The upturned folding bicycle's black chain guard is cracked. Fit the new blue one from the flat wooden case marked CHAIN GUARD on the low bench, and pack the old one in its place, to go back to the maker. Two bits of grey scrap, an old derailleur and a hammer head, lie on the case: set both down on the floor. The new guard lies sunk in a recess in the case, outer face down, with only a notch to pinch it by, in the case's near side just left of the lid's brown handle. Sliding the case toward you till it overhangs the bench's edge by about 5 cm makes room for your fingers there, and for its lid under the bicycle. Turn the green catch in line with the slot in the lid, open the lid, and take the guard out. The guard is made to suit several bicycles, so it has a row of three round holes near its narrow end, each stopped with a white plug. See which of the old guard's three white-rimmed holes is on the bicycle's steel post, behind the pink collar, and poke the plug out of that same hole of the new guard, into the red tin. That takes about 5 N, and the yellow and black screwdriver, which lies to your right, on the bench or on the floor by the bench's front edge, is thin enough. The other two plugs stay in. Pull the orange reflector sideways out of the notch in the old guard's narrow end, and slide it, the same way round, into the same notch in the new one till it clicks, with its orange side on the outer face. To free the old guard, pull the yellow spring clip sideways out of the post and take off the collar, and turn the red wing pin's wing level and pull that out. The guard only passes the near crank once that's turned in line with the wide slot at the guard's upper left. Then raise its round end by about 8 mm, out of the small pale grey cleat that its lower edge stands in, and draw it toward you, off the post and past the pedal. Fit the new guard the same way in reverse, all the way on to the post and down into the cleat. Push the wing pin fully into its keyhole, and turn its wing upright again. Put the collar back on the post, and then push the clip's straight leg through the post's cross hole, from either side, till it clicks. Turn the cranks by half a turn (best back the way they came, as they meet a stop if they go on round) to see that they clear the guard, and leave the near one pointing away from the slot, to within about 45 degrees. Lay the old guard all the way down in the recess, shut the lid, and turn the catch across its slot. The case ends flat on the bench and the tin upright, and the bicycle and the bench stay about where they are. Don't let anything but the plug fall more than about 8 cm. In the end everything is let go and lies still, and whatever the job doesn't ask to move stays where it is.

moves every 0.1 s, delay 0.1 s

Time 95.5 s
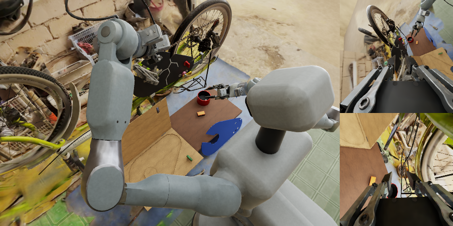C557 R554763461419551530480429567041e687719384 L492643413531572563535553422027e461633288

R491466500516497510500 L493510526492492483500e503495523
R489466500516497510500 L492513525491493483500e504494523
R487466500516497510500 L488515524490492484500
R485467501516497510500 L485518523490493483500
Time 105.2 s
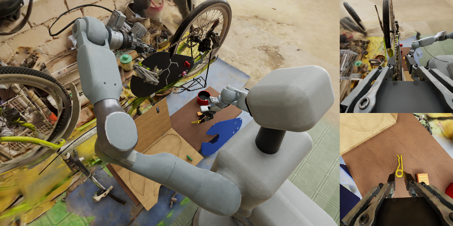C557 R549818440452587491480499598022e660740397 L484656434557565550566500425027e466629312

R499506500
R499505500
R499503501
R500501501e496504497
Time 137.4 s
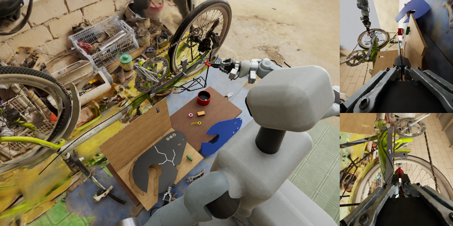C557 R552712470401501516499400500007e691702396 L502804338521501598501600499003e467715262

L490519501e513516493
L492518503e514515490
L490515502
L493513503500499501498
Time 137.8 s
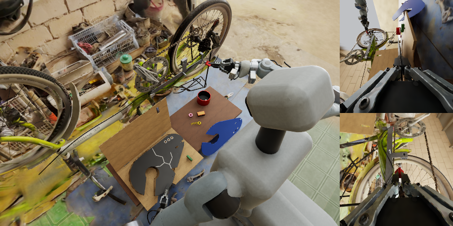C557 R552712470401501516499400500007e691702396 L498810336522501598501600499003e471720261

L496510504
L497509503e510509493
L497508503e511508490
L494509503
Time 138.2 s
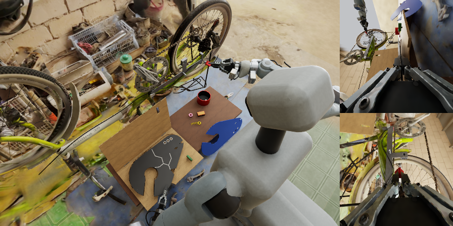C557 R552712470401501516499400500007e691702396 L497813336523501597500600499003e473723260

L494509503
L499506504
L500503504e506504494
L501501504e505503494
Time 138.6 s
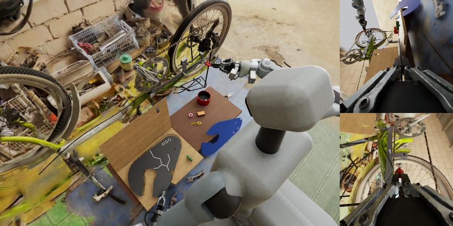C557 R552712470401501516499400500007e691702396 L495816336522501597499600499003e475725259

L498501504
L500501504
L500501504
L502501504
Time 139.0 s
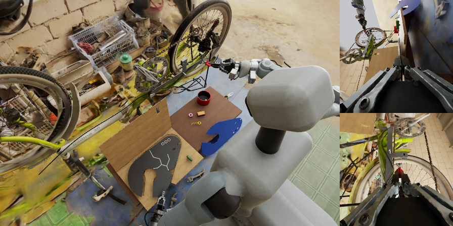C557 R552712470401501516499400500007e691702396 L495816336521501598500600499003e476725258

L501500503
hold
hold
hold
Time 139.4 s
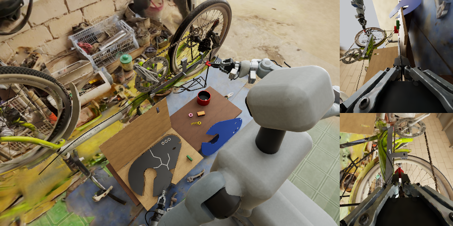C557 R552712470401501516499400500007e691702396 L495816337521501598500600499003e476725258

hold
L500505501499498501498
L500508503498497502498
L502506503
L503503504
L503503504e506502491
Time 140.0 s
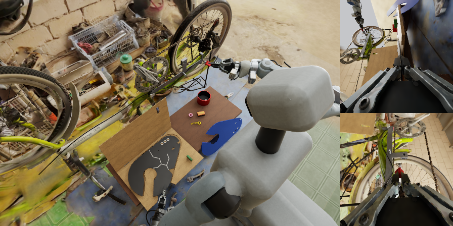C557 R552712470401501516499400500007e691702396 L495818338518503598498600498003e477726258

L503503504e507501490
L501502504
L500503502
L499504500500500499498
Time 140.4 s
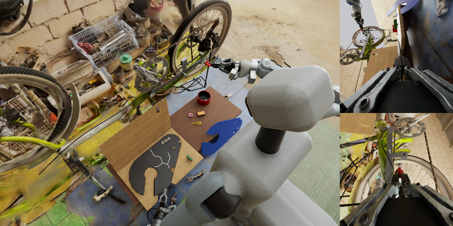C557 R552712470401501516499400500007e691702396 L496818340518502598499600498003e479727256

L498505498
L497505498501500500498e509506495
L498504498500500500518e508504494
L498502498500499500518
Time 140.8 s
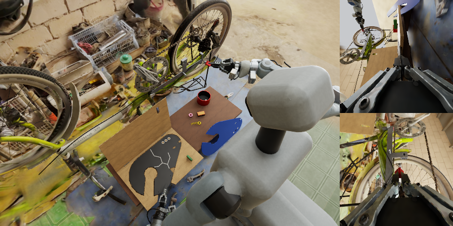C557 R552712470401501516499400500007e691702396 L496819340519501598500600499004e480729256

L499501499500499500514
hold
L500502499
hold
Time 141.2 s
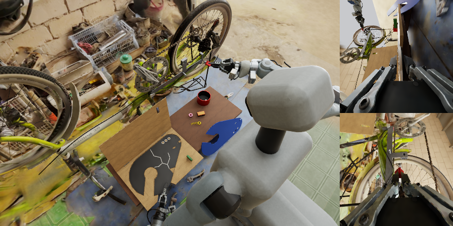C557 R552712470401501516499400500007e691702396 L496819340518501598500600499019e481729255

hold
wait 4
L498500485
L495500471
L494502467
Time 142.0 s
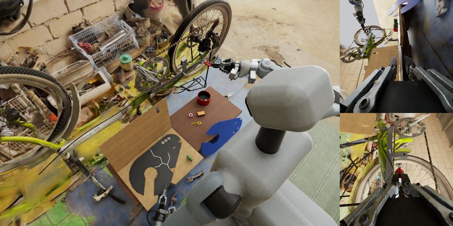C557 R552712470401501516499400500007e691702396 L495819336518500598500600500019e481729254

L500490475497499494500
L505476483496497487500
L513466495496497482500
L520464505497497480500e495467474
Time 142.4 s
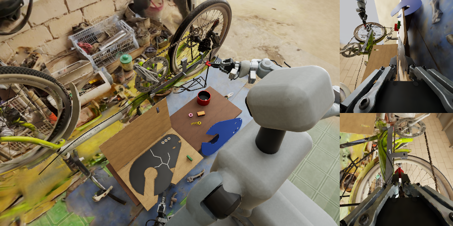C557 R552712470401501516499400500007e691702396 L495814327516503599511599495019e480722247

L523462517496497480500e496467476
L522462523494498481500
L524462533493500482511
L526465540492502482511
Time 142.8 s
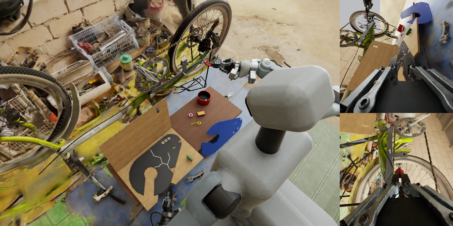C557 R552712470401501516499400500007e691702396 L503802332514510599538592486020e477709239

L523469540493503485508
L519473536495503489500
L517477533495503490500
L511483522497502493500
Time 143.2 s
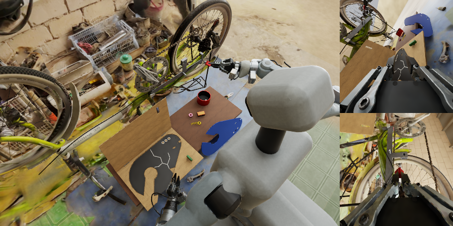C557 R552712470401501516499400500007e691702396 L512793346519519596554580474029e473700238

L510483522497502494500
L513485525494503492500
L515478533494503490500
L510483522497502494500e501498498
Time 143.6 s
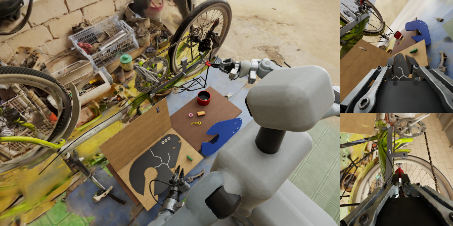C557 R552712470401501516499400500007e691702396 L517789355525525594562570465029e472697238

L511483522497502494500e502501498
L514487525493502491500
L517480532494503490500
L511485522498502495500
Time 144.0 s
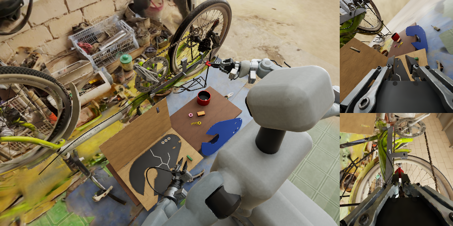C557 R552712470401501516499400500007e691702396 L522784365530530590569559458029e472697239

L511487522497502495500
L516491526493503492500
L518483533494504491500
L518486533493504491500
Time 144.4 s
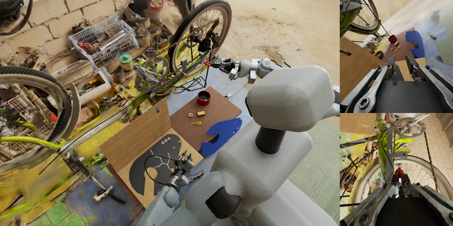C557 R552712470401501516499400500007e691702396 L527781374537534587573547450029e471701242

L519489533492503492500
L519489532493503492500
L520491531493503492500
L519496532491503492500e503530526
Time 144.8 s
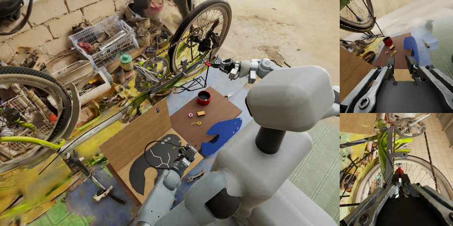C557 R552712470401501516499400500007e691702396 L536778386545540580576530442029e470710250

L518497531492503493500e504531527
L517499531492503493500
L519504529490503493500
L518504530491503494500
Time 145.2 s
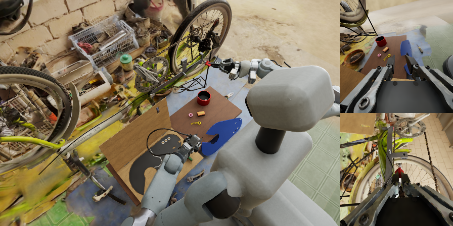C557 R552712470401501516499400500007e691702396 L545779397554545571576512436029e471721263

L518507529491503494500
L518511529490503494500
L519512528489504495500
L510507518494502498500e509514525
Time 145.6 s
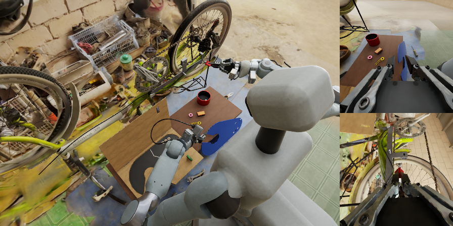C557 R552712470401501516499400500007e691702396 L554783408562550561573495431029e473730279

L510507518494502497500e510513524
L517512521490502495500
L519511526491503495500
L510509518494502497500
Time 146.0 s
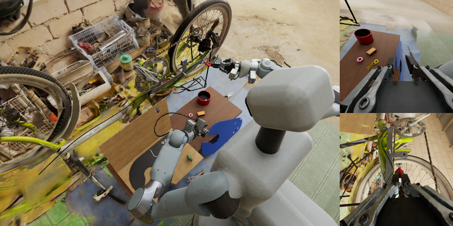C557 R552712470401501516499400500007e691702396 L561786416567552553569482430029e477736292

L506509514495501498500
L508508513494501497500
L510506513495502497500
L506506511496501498500e499495522
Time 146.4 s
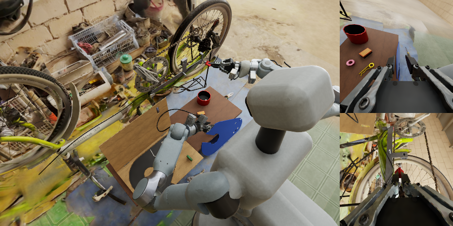C557 R552712470401501516499400500007e691702396 L566789422571553546566473430029e480738302

L504505509497501499500e497493518
L502505507498501500500
L504503506498501499500
L504503505497501499500
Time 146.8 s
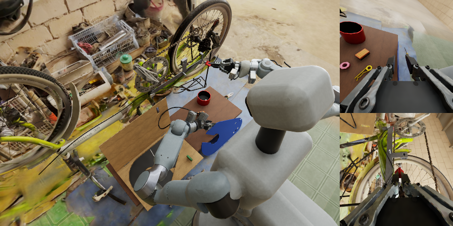C557 R552712470401501516499400500007e691702396 L568791425573553543564468430029e480736309

L503503506e497493513
L503503506498500499500e496492514
L500503504
L499501502
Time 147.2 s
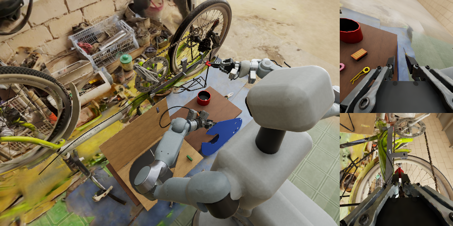C557 R552712470401501516499400500007e691702396 L570792427574553541563465431029e480735313

hold
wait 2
L503508501
L506515502
L507519500
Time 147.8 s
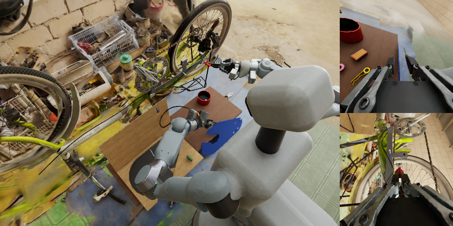C557 R552712470401501516499400500007e691702396 L571793427574553541563465431029e481735314

L504514500
L503511499e500498505
L504509499e499497505
L503510498
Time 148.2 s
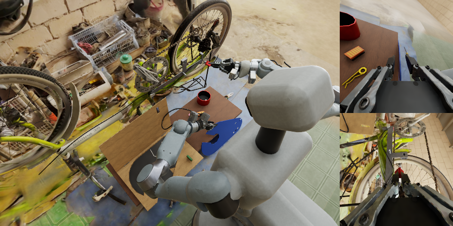C557 R552712470401501516499400500007e691702396 L573799427574553541563465431029e482736315

L503508499
L503507500
L503508499
L503507499
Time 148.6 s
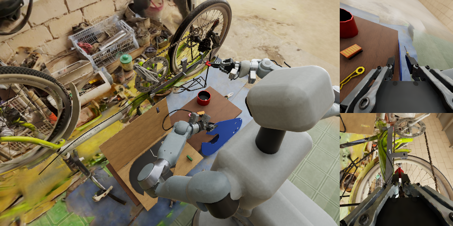C557 R552712470401501516499400500007e691702396 L574801427574553541563465431029e483736316

L502505499500500501471
L501502499500500500471
L501500499500500500481
hold
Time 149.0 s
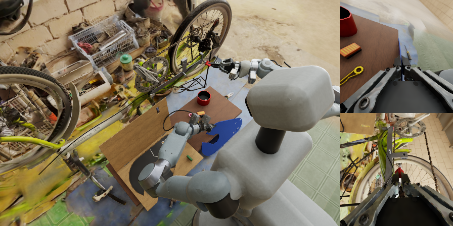C557 R552712470401501516499400500007e691702396 L574803427574554541564465431003e483737316

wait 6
L503489497
L505477494
L510457492
L513441492
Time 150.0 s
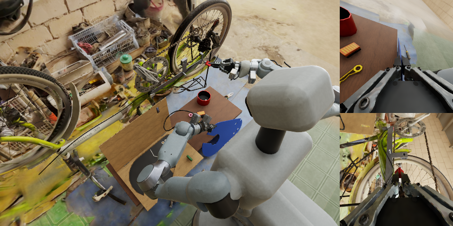C557 R552712470401501516499400500007e691702396 L575799424573556540565465432003e482736314

L515433492502502498498
L515434491502502499498e484484501
L510435490e482481502
L507435488503501501498
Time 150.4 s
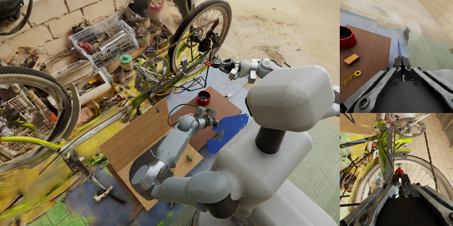C557 R552712470401501516499400500007e691702396 L579776420573555540564464432003e476731312

L490441487506501504498
L476445487508502506498
L461456487509501509498e462448485
L458460486509502510498
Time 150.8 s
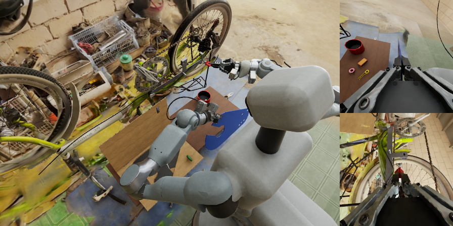C557 R552712470401501516499400500007e691702396 L572755415570557543566473430003e467719309

L456462485509502510498
L457461487509501510498
L456461487509501510498e480452468
L457461487509502510498e483449466
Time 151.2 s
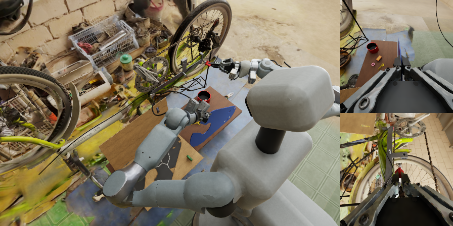C557 R552712470401501516499400500007e691702396 L554742410562561549568491427003e456702297

L456460487509502510498
L458458488508501510498
L463453491508501508498
L467448493507501507498e499463472
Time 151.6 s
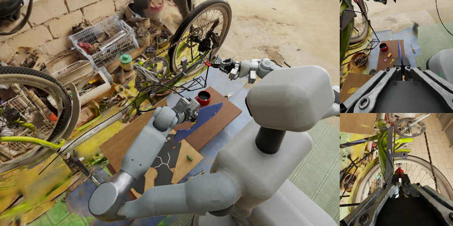C557 R552712470401501516499400500007e691702396 L536727404554564555566507426003e452686284

L472444495506500506498e500462479
L476441497505500505498
L483441499503500503498
L486437502503500502498
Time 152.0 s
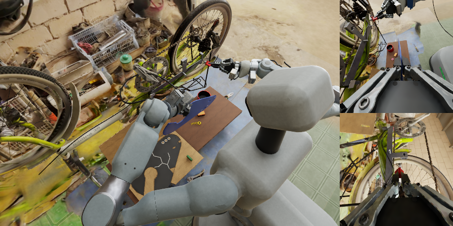C557 R552712470401501516499400500007e691702396 L526706401550565558565516426003e452673276

L488436503503500501498
L488437503
L485440506
L484441509500499500498
